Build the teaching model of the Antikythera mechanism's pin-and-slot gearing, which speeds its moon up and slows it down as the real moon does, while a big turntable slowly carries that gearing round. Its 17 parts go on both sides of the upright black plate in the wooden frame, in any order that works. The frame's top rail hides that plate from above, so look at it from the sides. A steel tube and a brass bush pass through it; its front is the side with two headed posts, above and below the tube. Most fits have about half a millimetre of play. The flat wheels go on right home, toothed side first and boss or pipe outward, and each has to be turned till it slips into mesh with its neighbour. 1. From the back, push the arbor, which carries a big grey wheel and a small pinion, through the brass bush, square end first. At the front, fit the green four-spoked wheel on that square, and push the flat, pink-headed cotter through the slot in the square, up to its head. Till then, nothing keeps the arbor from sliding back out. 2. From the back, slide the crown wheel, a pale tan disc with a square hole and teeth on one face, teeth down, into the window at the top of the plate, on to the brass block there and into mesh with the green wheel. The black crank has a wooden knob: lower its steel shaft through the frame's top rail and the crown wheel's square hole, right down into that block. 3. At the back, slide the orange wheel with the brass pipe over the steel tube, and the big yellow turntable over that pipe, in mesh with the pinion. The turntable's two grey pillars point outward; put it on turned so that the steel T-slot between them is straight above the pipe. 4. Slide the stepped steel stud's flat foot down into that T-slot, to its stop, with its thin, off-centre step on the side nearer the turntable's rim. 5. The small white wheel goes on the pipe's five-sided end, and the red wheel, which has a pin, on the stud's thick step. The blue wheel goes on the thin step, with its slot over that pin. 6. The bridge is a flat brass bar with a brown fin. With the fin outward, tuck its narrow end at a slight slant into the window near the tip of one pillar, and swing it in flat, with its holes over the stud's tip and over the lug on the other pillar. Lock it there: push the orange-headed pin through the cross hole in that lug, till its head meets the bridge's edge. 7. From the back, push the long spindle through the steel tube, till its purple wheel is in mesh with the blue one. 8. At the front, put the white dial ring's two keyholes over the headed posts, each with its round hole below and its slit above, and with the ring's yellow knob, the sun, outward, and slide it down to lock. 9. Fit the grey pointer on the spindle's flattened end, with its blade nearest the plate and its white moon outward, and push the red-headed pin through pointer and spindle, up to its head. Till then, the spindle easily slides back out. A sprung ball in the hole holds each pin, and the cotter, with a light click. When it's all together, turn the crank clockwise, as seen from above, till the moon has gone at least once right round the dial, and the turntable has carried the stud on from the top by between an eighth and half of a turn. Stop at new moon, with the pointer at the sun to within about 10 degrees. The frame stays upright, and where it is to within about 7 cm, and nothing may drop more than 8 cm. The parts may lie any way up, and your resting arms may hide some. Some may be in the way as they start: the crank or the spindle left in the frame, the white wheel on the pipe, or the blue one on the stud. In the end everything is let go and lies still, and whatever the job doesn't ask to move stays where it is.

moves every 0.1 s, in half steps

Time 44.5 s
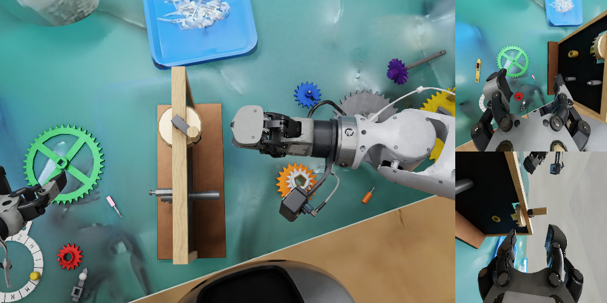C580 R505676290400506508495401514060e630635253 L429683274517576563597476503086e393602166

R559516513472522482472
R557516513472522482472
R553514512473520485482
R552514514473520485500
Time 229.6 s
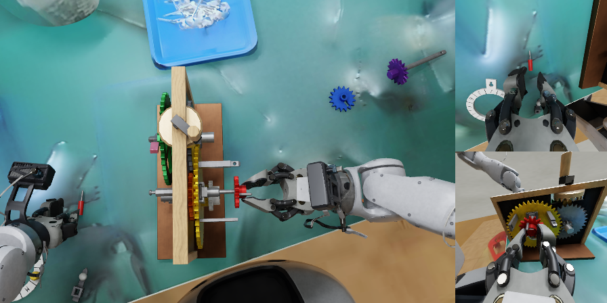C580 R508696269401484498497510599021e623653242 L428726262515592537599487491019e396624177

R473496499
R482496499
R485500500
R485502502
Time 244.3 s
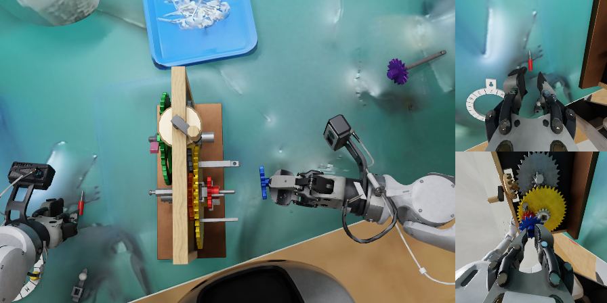C580 R519697272402510519507599485013e637642234 L428726262515592537599487491019e396624177

R472488474484512512490e493524473
R482492483490508508490e495518478
R483492495495506505490
R481494501
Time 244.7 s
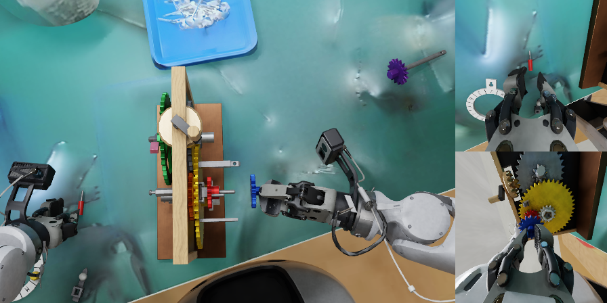C580 R515696269403507523502597478013e635645231 L428726262515592537599487491019e396624177

R481494501
R485496502
R485496502
R485496502
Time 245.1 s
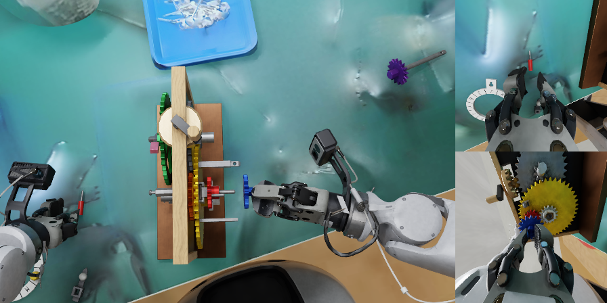C580 R512696269403507524501597478013e634647230 L428726262515592537599487491019e396624177

R485496500499502502490
R487496501
R492496500
R498498501
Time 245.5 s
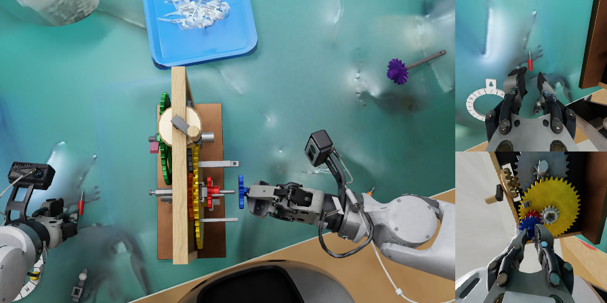C580 R511695269403506524500597477013e633648230 L428726262515592537599487491019e396624177

hold
hold
R499498502506498502490
R499498502510498503490
R499500502506498502490
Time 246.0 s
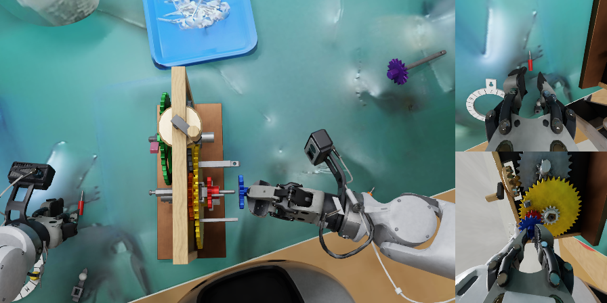C580 R511695269403504524500598481013e633648230 L428726262515592537599487491019e396624177

hold
R495500503
R489500501
R487498501
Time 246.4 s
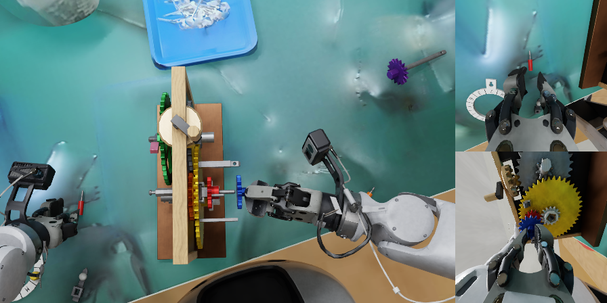C580 R509695269403504523500598481013e632649230 L428726262515592537599487491019e396624177

R489498501
R489498501
R489498501
R491498502
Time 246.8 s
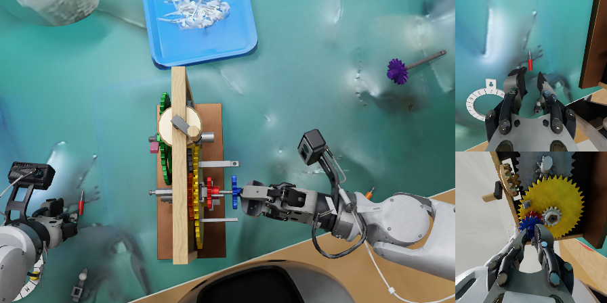C580 R508695269403504523500598481013e631650230 L428726262515592537599487491019e396624177

R496500501
hold
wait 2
R494500500502502501490
R487498501504502501490
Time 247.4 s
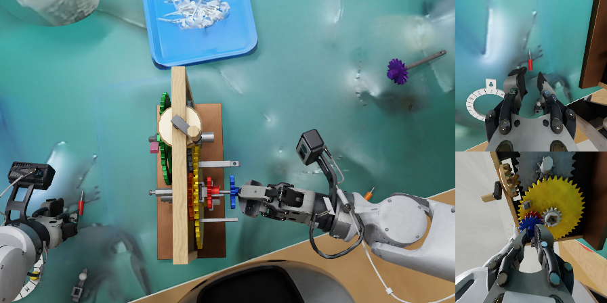C580 R507695269403504524500598482013e631651230 L428726262515592537599487491019e396624177

R485498500
R487498501
R487500501
R490498499
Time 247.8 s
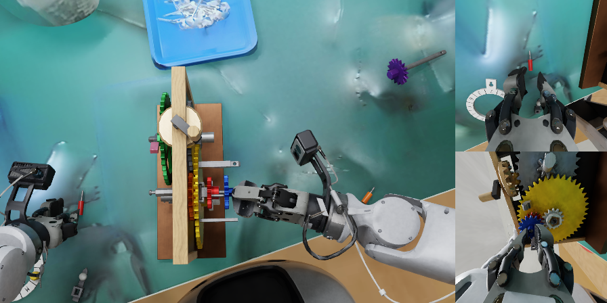C580 R504695269403504524499598483013e629653230 L428726262515592537599487491019e396624177

R490498499
R489498501
R489498501
R489498501
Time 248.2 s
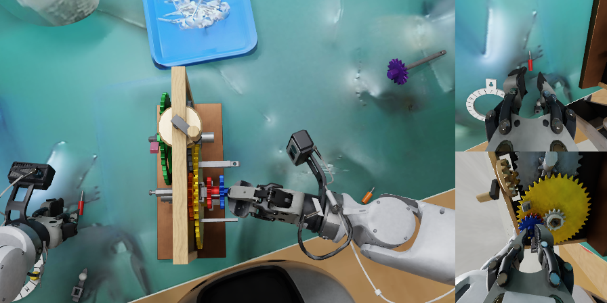C580 R503695269403504524499598483013e628653230 L428726262515592537599487491019e396624177

R494500500
hold
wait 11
R498500499500500500514 L481480508
R498498499500500500509 L465460514497500503500
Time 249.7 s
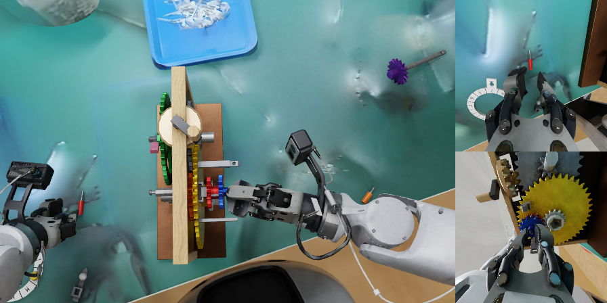C580 R502695269403503524499599483018e628654230 L426724262515592535599487491019e396623177

R498498499500500500507 L440464525498500508500
L432478530498502506500
L423490527496500507500
L451492520
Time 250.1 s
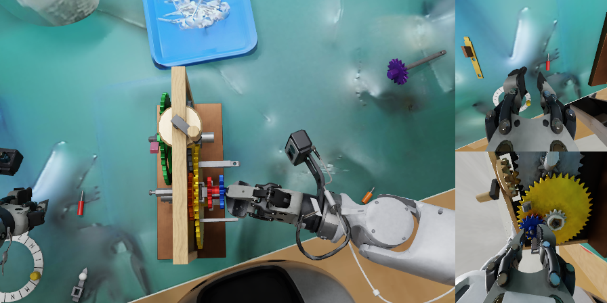C580 R502695269403503524499599483022e628653230 L414720267512594533599491490019e395621179

R517500498 L455502521499500504500
R532500498 L444512523497502505500
R542502497 L426514528496500507500
R530502497 L451508520
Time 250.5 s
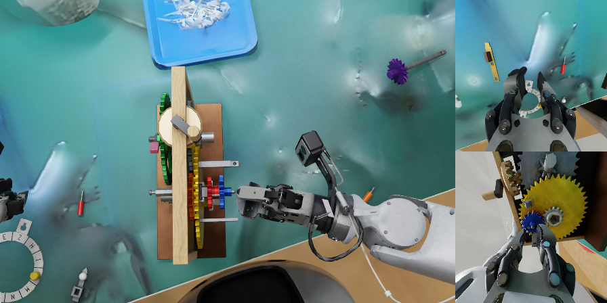C580 R507695268403503524499599483022e631650230 L403722271509595531599494489019e396623183

R534504505506496493500 L451504520499500504500
R544504512513492491500 L442504524497502505500
R555506519516492488500 L426504528496502507500
R540506515511494490500 L449502522
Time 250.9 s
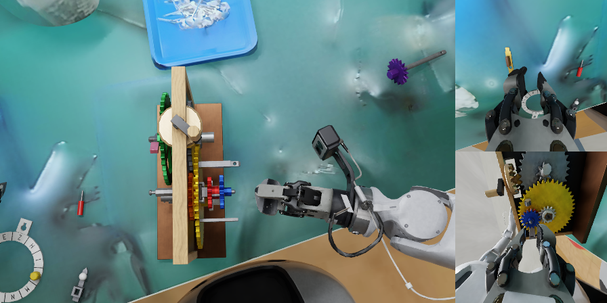C580 R515696269402508520506599490022e635645232 L392723275507595529599497488019e398625189

R535504517513492489500 L449502520497500505500
R536504520518490486500 L441502522494500507500
R540506527521490485500 L433500526496500507500e518520542
R544510528523488483500 L457520522e521526537
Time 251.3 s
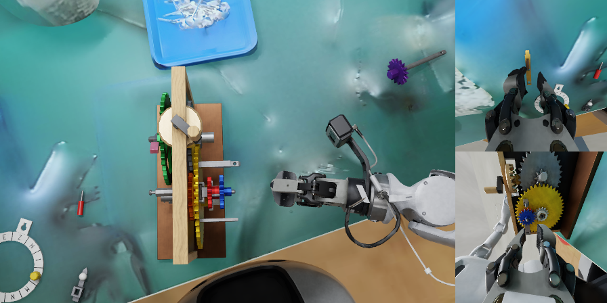C580 R522697272402515513515599503022e638639234 L381724279503596526599501487019e400627195

R549510534526486480500 L479540517
R554510539529484477500 L497532505
R552510538529484477500 L498512499
R552510538528484479500
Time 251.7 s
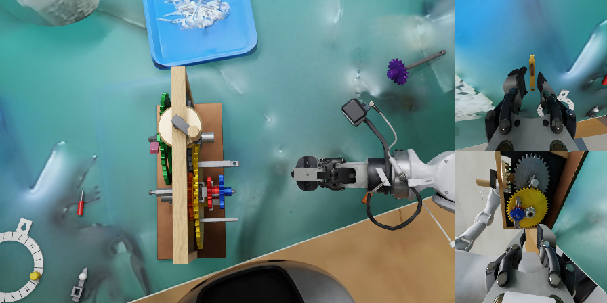C580 R532699278404527506528593524022e641633237 L379728280503596526599500487019e403630199

R552508538528484479500
R551508540528484479500
R550508538528484479500
R550508538528484479500
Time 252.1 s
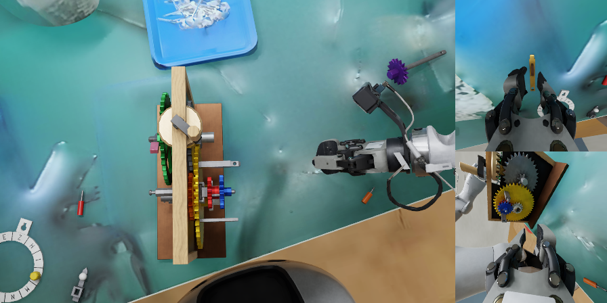C580 R541702284409541501537581545022e642628239 L379729280503596526599500487019e403630199

R552506538528484479500
R552506538528486479500
R551508536528486479500
R551508536528484479500e505490497
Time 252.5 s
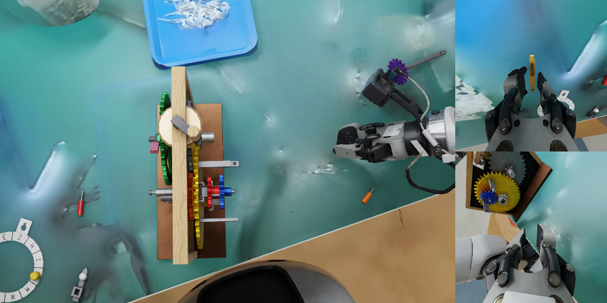C580 R551704291416555500542564564022e643624240 L379729280503596526599500487019e403630199

R550506538528484479500
R551508536526484478500
R550510530526484478500
R551506536528484479500
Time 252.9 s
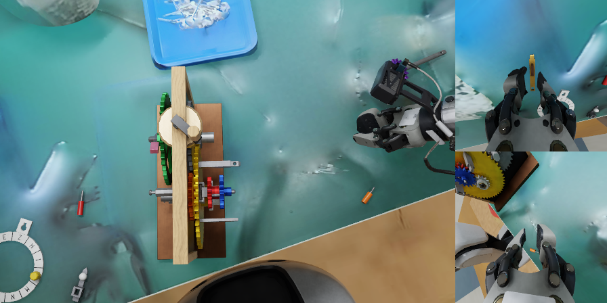C580 R561706297426567502541543580022e644622240 L379729280503596526599500487019e403630199

R551506536528484479500
R549506535528484480500
R549506534526484480500
R531502523516492488500
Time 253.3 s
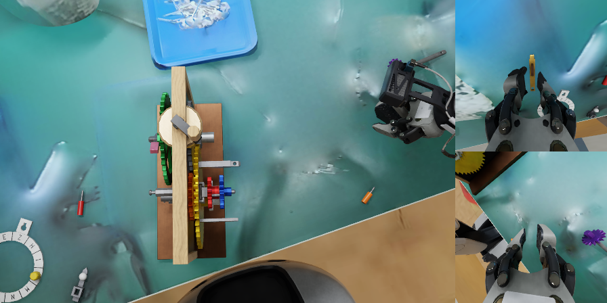C580 R570708303436576507536522591022e644619240 L379729280503596526599500487019e403630199

R525500521513492489500
R529504522516490488500
R529502522518492488500
R519500513510496492500
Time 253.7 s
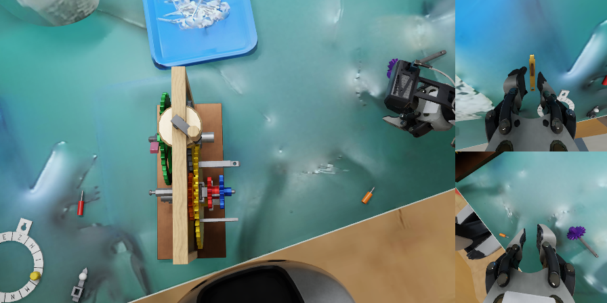C580 R575708307441580512532510594022e645618240 L379729280503596526599500487019e403630199

R516500508508496494500
R516502510508494494500
R516502508508494494500
R514502510506496493500
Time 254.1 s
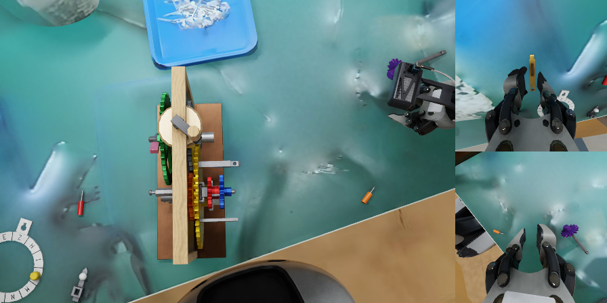C580 R578709308444582514529503596022e645617239 L379729280503596526599500487019e403630199

R513502507506496493500
R512500509507496496500
R512500509507498496500
R511502507
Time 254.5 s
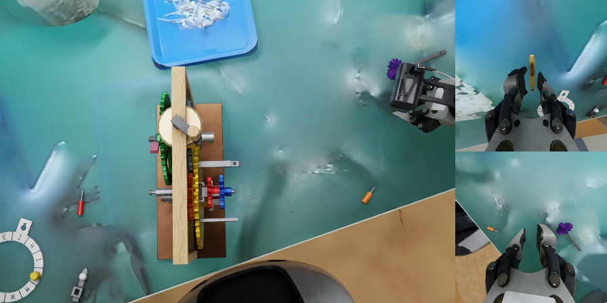C580 R580709310447583517527498596022e645617239 L379729280503596526599500487019e403631200

R504500501
hold
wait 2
L501514502
L501524502
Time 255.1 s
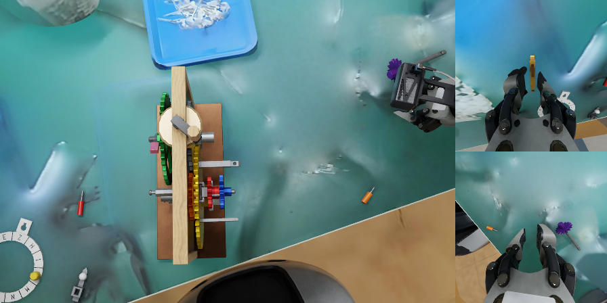C580 R580709310447583517527498596022e645616239 L379730281503596526599501487019e403631200

L502526501
L501516498
L501514498
L500516500
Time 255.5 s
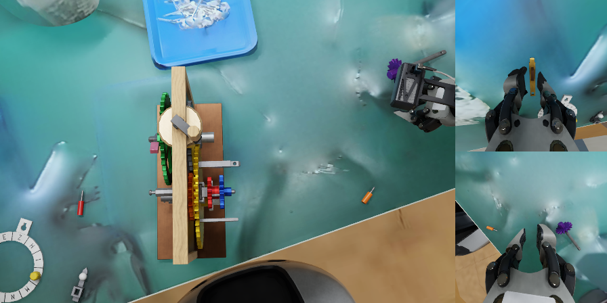C580 R580709310447583517527498596022e645616239 L379733281503596526599501487019e405633203

L500518500
L500516500
L500512500
L500508500
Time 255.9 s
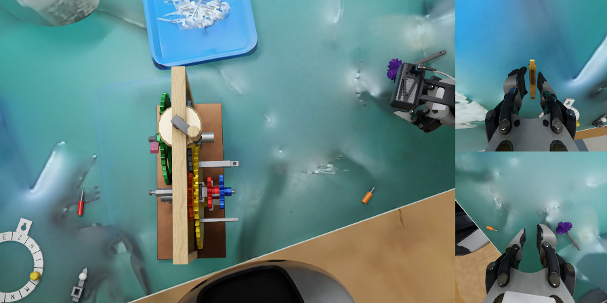C580 R580709310447583517527498596022e645616239 L379736281503596526599500487019e407634204

L502508501
L500504500500500500481
L501502498500500500481
L499500498500498500490
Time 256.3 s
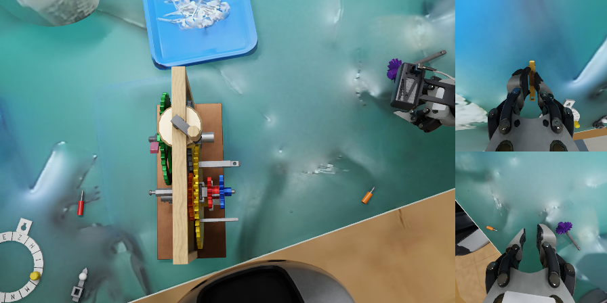C580 R580709310447583517527498596022e645616239 L380737282503596526599500487006e407634205

L499500498500498500495
L499500498500500500494
L499500498500500500495
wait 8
L502476499
L507450498498502499495
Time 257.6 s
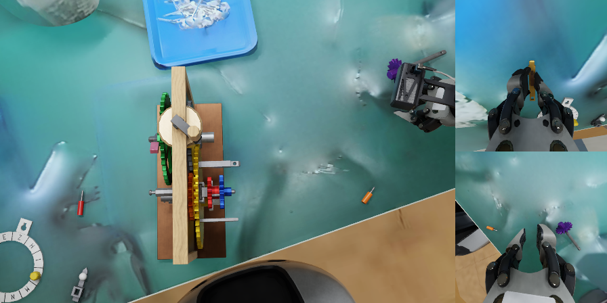C580 R580709310447583517527498596022e645616239 L380734281503597526599500487006e405633202

L539428494498514499495
L571422490499522502495
L595424484500528500495
L599428476498530499495
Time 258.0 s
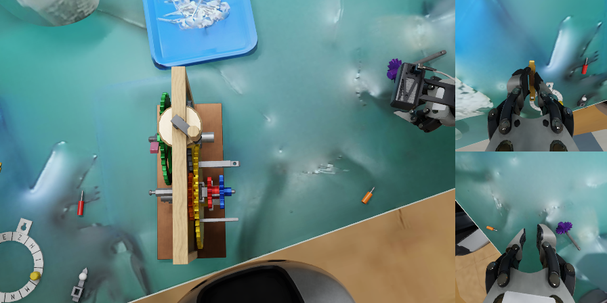C580 R580709310447583517527498596022e645616239 L394720278506597524596501473006e399626192

L597430476498532501495
L598430480498532501495
L598430480498530501494
L598432480498530499495e496492484
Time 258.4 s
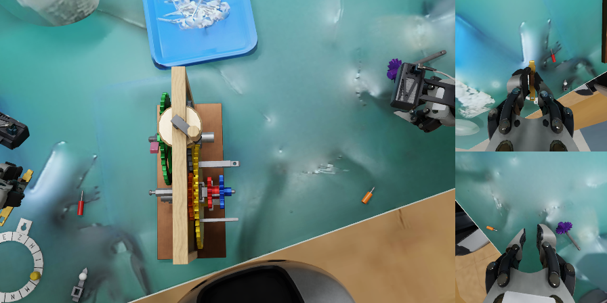C580 R580709310447583517527498596022e645616239 L414706273510598519588500453006e396620187

L600432481498530499495e498496491
L600434481500530500495
L602434481500530500495
L600434483500530500495
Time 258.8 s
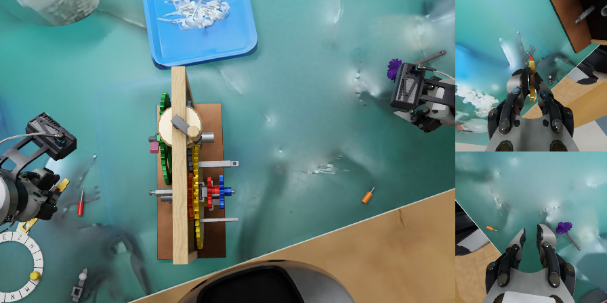C580 R580709310447583517527498596022e645616239 L433694268513598515577499436006e395620187

L590444488502526501494
L576454493502522501495
L568460493500520500494
L546470498500514500495
